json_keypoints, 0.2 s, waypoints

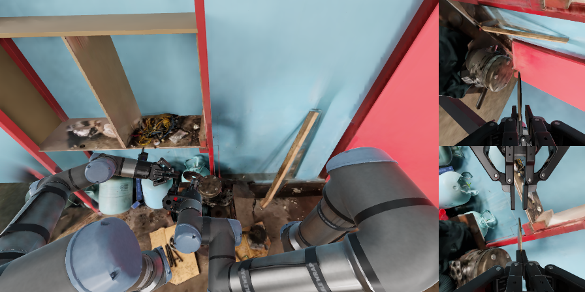R 375 75 247, 89 8 -45, 45 -36 82, 3. L 414 155 260, 12 -88 -45, 45 -36 82, 16. Camera -63 -44 917, 70 0 -71, -2 -100 -2
{"right": {"points": [268.4, 66.1, 300.8, 369.9, 79.7, 237.3, 380.4, 71.2, 256.4]}, "left": {"points": [400.1, 261.0, 313.8, 422.0, 148.4, 274.3, 406.1, 161.3, 244.9]}}

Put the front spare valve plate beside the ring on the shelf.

{"right": {"points": [268.1, 66.1, 300.6, 370.4, 79.1, 238.5, 379.4, 71.9, 254.8]}, "left": {"points": [403.6, 239.5, 301.9, 425.6, 126.9, 262.4, 409.6, 139.8, 233.0]}}
